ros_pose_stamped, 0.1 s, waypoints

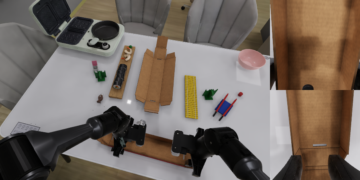R 279 -163 58, 1 10 -99, 100 -5 1, 32. L 297 84 22, 2 -6 -100, -100 3 -2, 83. Camera 105 -3 695, 54 12 -83, 22 -97 0
right_pose: {position: {x: 0.2790, y: -0.1629, z: 0.0577}, orientation: {x: -0.723, y: -0.688, z: -0.041, w: 0.033}}
right_gripper: {position: 0.0318}
left_pose: {position: {x: 0.2972, y: 0.0843, z: 0.0224}, orientation: {x: 0.695, y: -0.718, z: 0.029, w: 0.016}}
left_gripper: {position: 0.0834}

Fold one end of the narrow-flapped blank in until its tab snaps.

right_pose: {position: {x: 0.2792, y: -0.1725, z: 0.0647}, orientation: {x: -0.724, y: -0.687, z: -0.045, w: 0.032}}
right_gripper: {position: 0.0324}
left_pose: {position: {x: 0.2934, y: 0.0856, z: 0.0138}, orientation: {x: 0.689, y: -0.724, z: 0.008, w: 0.003}}
